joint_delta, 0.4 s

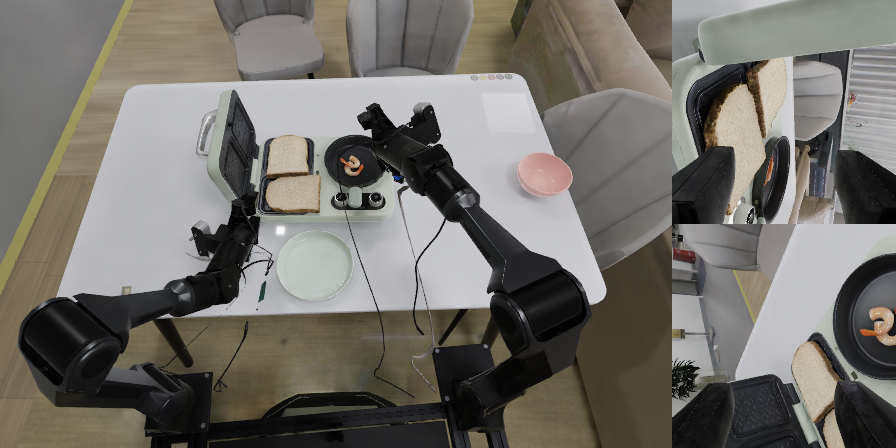R joints 25 92 -79 -2 19 80, 459 -96 278, 80 34 -49, -36 -38 -85, 52. L joints -33 85 -28 -39 -41 -66, 356 151 162, 94 -16 -30, 30 -8 95, 53. Camera -109 -33 884, 51 1 -86, -1 -100 -2

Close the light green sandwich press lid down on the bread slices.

R500500500500500500501 L698443600797440303495
